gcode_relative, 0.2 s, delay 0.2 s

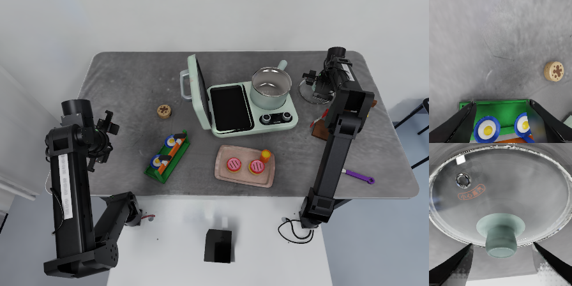R 574 -439 57, 47 -17 -86, 33 94 0, 54. L 182 339 221, 49 10 -87, 84 -32 44, 46. Camera -177 5 860, 49 2 -87, 2 -100 -1

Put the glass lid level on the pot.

T1 G91 G1 X0.3 Y0.1 Z-0.8 A0.0 B0.0 C0.0 S50.3
T2 G91 G1 X0.0 Y0.0 Z0.0 A0.0 B0.0 C0.0 S45.9
